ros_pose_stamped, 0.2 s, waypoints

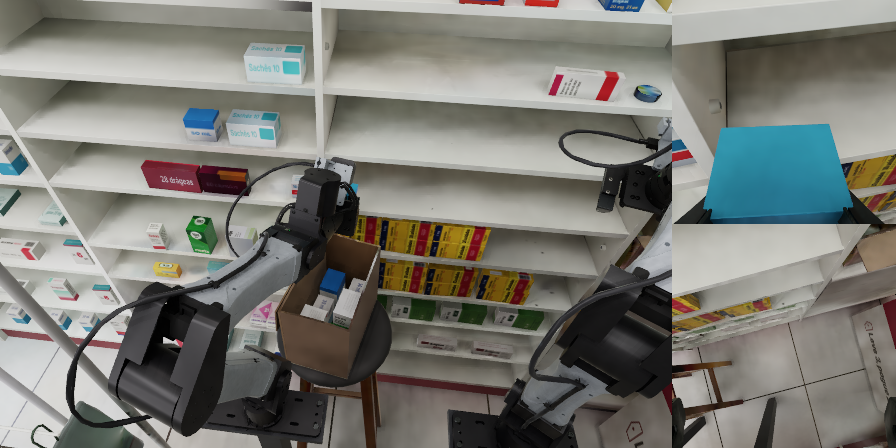R 259 -347 406, 45 -11 -89, -25 -97 -1, 98. L 345 120 299, 90 -16 -40, -18 -98 0, 47. Camera -265 55 886, 68 8 -73, 12 -99 0
right_pose: {position: {x: 0.2593, y: -0.3471, z: 0.4058}, orientation: {x: 0.964, y: -0.126, z: 0.234, w: 0.026}}
right_gripper: {position: 0.0982}
left_pose: {position: {x: 0.3447, y: 0.1204, z: 0.2993}, orientation: {x: 0.834, y: -0.075, z: 0.545, w: 0.047}}
left_gripper: {position: 0.0470}

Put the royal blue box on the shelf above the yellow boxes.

right_pose: {position: {x: 0.2597, y: -0.3473, z: 0.4050}, orientation: {x: 0.964, y: -0.126, z: 0.234, w: 0.025}}
left_pose: {position: {x: 0.3556, y: 0.0984, z: 0.3134}, orientation: {x: 0.823, y: -0.039, z: 0.565, w: 0.030}}
left_gripper: {position: 0.0439}
